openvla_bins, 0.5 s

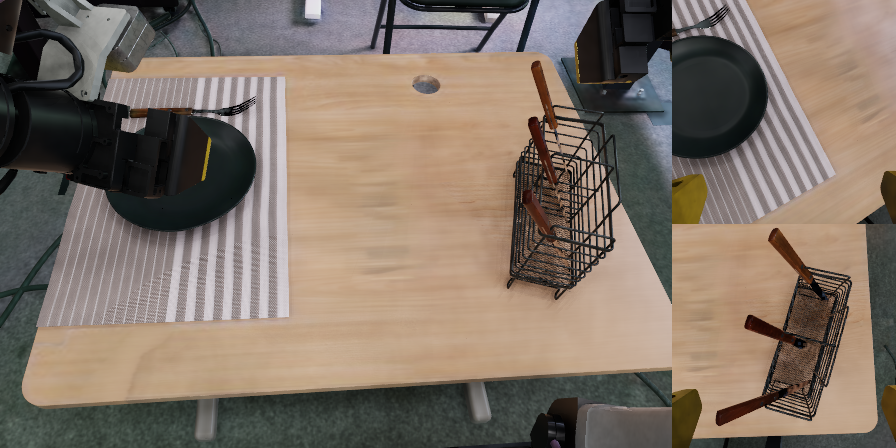R 266 -129 397, -5 10 99, 100 -2 5, 94. L -164 -68 416, 34 -3 94, 92 22 -33, 89. Camera 558, 3 -55 -83

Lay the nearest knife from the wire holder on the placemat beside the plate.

133 130 127 128 130 130 255 182 135 143 149 167 148 213
